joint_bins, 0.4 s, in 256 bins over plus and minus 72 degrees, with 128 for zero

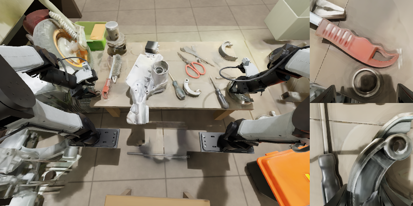R joints -27 78 43 -47 -17 -34, 227 -342 50, 24 20 -95, 16 -97 -16, 33. L joints 31 82 43 -54 28 97, 213 317 48, 20 -42 -88, -91 -42 -1, 64. Camera -89 2 551, 43 4 -90, 4 -100 -2

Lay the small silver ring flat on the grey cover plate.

142 141 153 122 132 150 0 128 133 123 138 128 128 164
